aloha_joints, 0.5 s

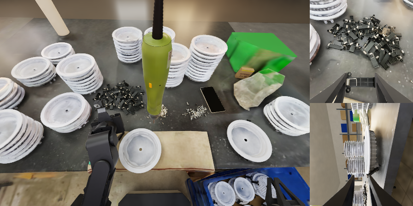R joints 33 22 -21 -111 -120 5 8, 295 -401 58, 100 -4 -1, -1 0 -100, 23. L joints 23 -4 -14 98 -1 28 -70, 539 188 85, 78 12 -62, 21 -98 7, 46. Camera 325 26 534, 53 -3 -85, -2 -100 2
[0.405, -0.065, -0.249, 1.710, -0.025, 0.483, -1.215, 0.46, 0.579, 0.390, -0.365, -1.931, -2.088, 0.092, 0.143, 0.23]

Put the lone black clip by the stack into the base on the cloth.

[0.273, -0.083, -0.423, 1.959, 0.042, 0.304, -1.289, 0.02, 0.579, 0.390, -0.365, -1.931, -2.088, 0.092, 0.143, 0.24]
